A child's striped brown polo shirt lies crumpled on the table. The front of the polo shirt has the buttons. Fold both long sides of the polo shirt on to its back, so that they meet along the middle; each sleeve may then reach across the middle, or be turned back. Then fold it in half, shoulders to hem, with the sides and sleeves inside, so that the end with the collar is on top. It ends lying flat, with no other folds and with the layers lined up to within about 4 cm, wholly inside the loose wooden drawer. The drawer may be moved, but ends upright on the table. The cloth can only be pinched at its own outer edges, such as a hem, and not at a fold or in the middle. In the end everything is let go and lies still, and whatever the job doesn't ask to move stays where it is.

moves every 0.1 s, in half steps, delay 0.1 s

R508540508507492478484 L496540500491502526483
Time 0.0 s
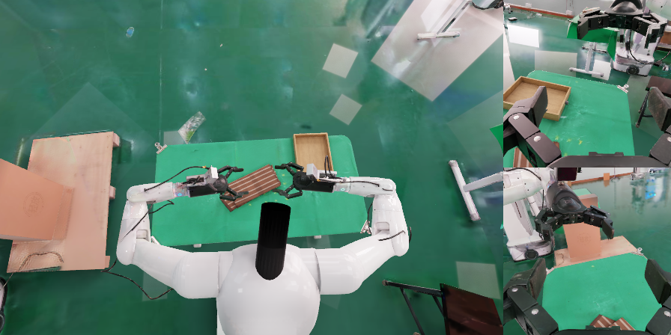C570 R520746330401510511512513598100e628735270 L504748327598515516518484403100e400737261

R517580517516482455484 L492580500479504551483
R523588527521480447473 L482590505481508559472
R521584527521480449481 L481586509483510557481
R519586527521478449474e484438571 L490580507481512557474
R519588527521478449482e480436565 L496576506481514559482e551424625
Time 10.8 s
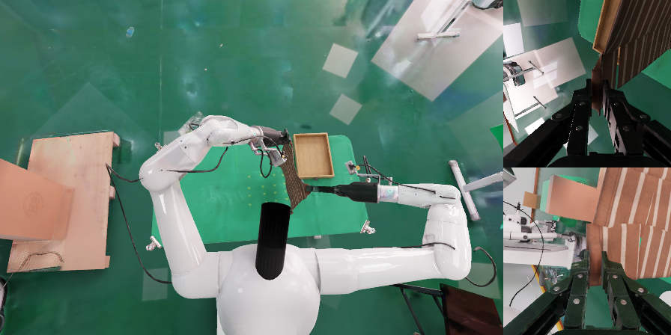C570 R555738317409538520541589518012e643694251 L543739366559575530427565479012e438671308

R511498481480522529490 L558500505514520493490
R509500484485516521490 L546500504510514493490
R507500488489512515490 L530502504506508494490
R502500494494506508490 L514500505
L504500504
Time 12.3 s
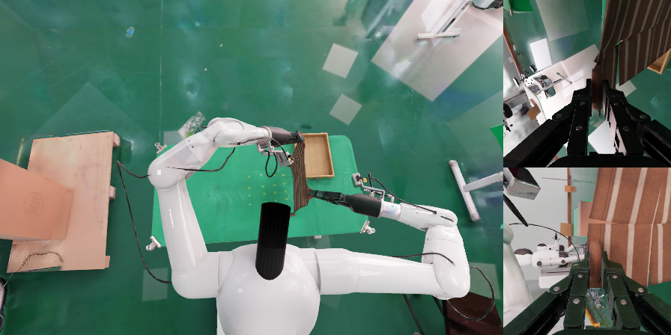C570 R558737313407523530524597501012e643699239 L555739367567569529429571496012e441678311

hold
hold
hold
hold
hold
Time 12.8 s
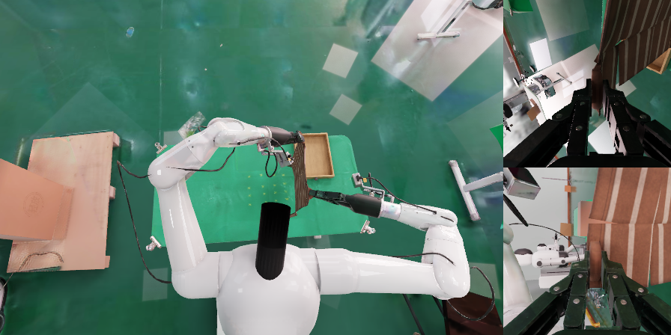C570 R557737313407523530524597501012e643699239 L555739367567569529429571496012e441678311

hold
hold
hold
hold
hold
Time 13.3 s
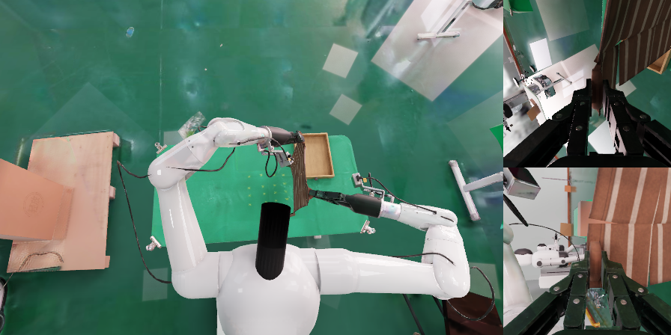C570 R557737313407523530524597501012e643699239 L555739367567569529429571496012e441678311

hold
hold
hold
hold
hold
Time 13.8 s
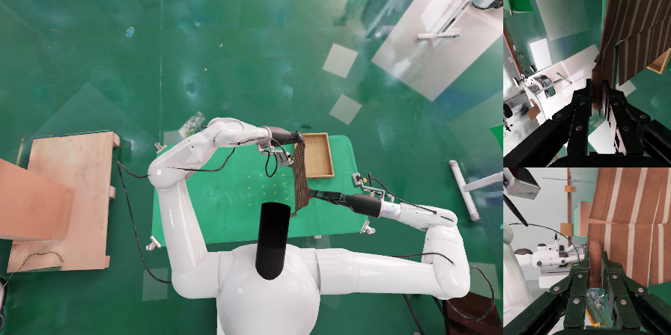C570 R557737313407523530524597501012e643699239 L555739367567569529429571496012e441678311

hold
hold
hold
hold
hold
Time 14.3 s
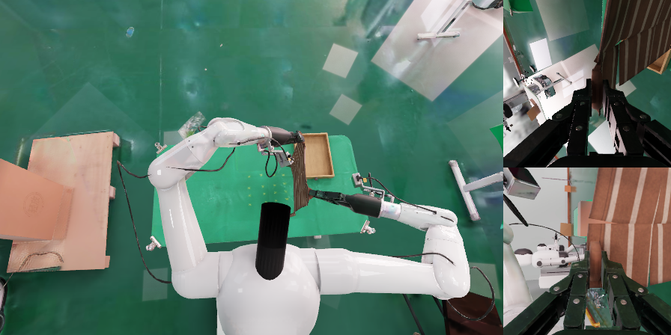C570 R557737313407523530524597501012e643699239 L555739367567569529429571496012e441678311

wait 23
R490506497500500504490 L490506497498502502490
R480512497500500506490 L480514497498502504490
R464526492497498512490 L464524492496502506490
R452534491499498516490 L451532489493504510490
R439546489495498518490 L432544490491504512490
R427552486493496522490 L425550488491504512490
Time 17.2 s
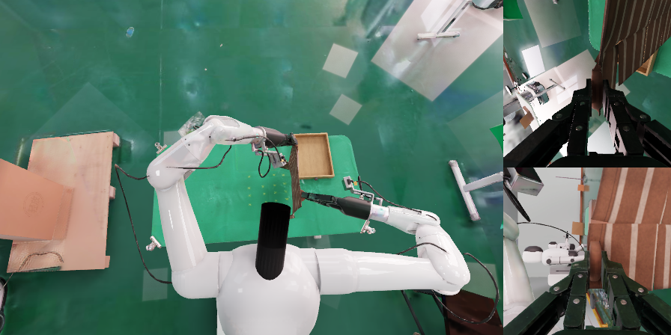C570 R549742312405513529515599504012e643698246 L547745365563573525425566496012e440679311

R421560484491496520490 L417556487489504513490
R413568479489496517490 L413556487489506515490
R413566475489496515490 L415556487489506515490
R413562477491496514490e469590548 L417558487487504513490
R413560481495498510490e470588528 L417558487487504513490
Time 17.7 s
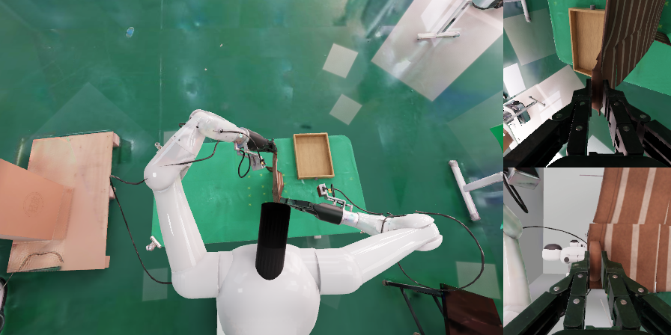C570 R529756310404499527500600502012e637707274 L526758363554583515417555496012e437681311

R417562482496500506490 L415558487489504513490
R417560486496498506490 L419556488489504515490
R414556489 L416558491491504516490
R412558489e459570512 L420558492493504516490
R414558489e460566506 L422560490493502516490
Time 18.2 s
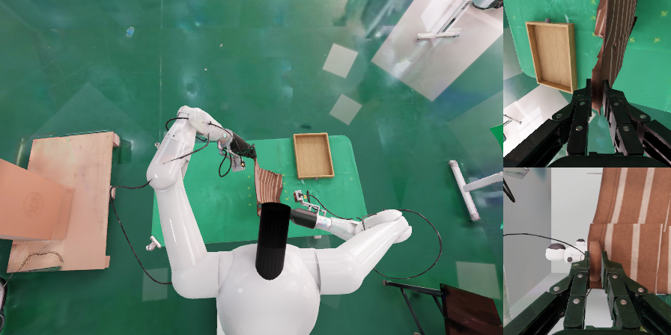C570 R508770307404495527495600501012e627727281 L503772361544590507410544496012e438684312

R416560491498500496490 L422560492493502516490
R414558491 L420560492495502516490e500504500
R416556493498500496490 L420560490497500516490e486504495
R414558493500498492490 L420554496499500514490
R414558493500498492490 L416556497499498514490
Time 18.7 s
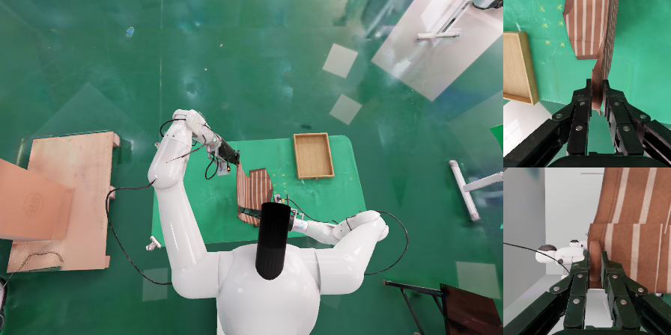C570 R486786306404499527499600500012e615742283 L483787359530595503405530496012e437687312

R416556493500500494490 L414560495497498516490
R416558491498500492490 L416560493499500516490
R416558491498498492490 L416562493499498518490
R416558493501500490490 L416562493499498518490
R416558493501500488490e447542479 L416564493497500518490
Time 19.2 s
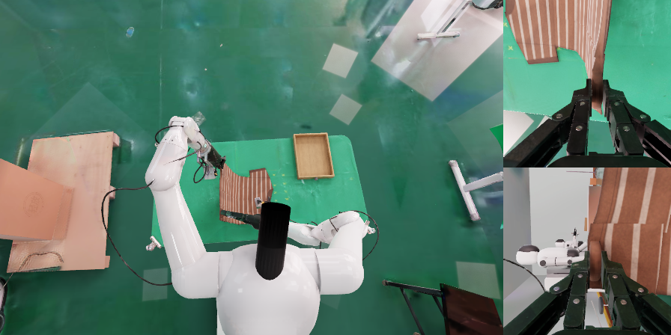C570 R465801306404507527507600501012e601753284 L461802359516599503401516495012e433692311

R416560491499502486490e451538473 L418564492497500520490
R420564492501502482490 L422566492499500522490
R428554490499502484490 L432566492499502520490
R438540493499502486490 L428568492499500520490
R458528492498502492514 L430572492501500520490
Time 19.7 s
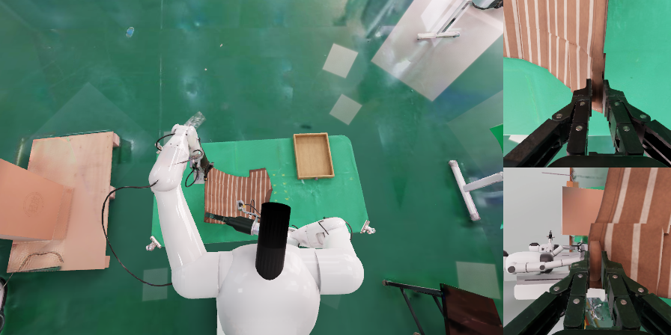C570 R446817305407520529522598502012e588761279 L440818358498600502400498494012e433699311

R472516493e479516475 L438572493501502520490
R486512497500500498512e489512481 L438572493501502520490
R492506496 L438572493501502520490
R502498496500498500507 L450568493501502516490
R510492495500498502507 L456562494501502514490
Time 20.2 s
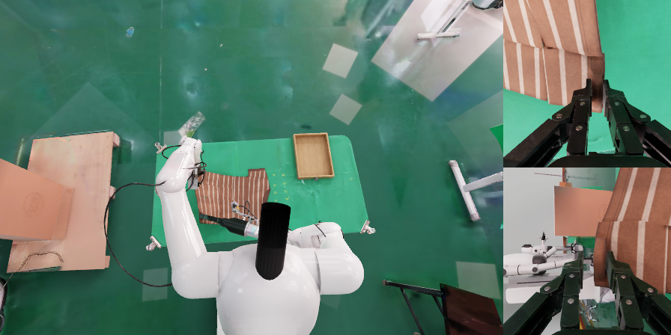C570 R441820304407523530524597501026e585764275 L423835357480598504402480494012e435709311

R524486495502496502506 L468554494501502512490
R534480494 L476548495502502508490
R540478496502496500500 L480546495502502506490
R544480496500494502500 L476544495502502506490
R538484498 L482536495502502506490
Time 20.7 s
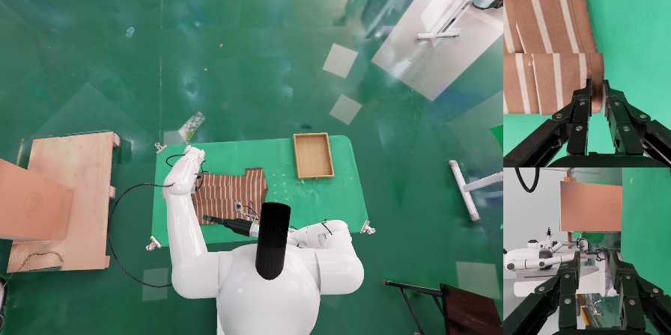C570 R447814301406520526521598500032e591761277 L414848357472596507404472494012e438718310

R530486500504496500500e530486504 L488528495
R516494499 L496514498
R510502503 L502506498
L506502500
R504502502 L508502500
